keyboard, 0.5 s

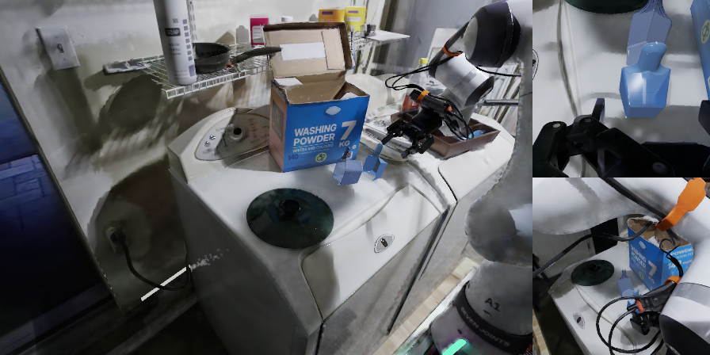R 412 470 829, -76 56 -32, -41 -4 91, 88. Camera 558, 0 57 82, 100 -1 0

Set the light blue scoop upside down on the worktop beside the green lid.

> r2
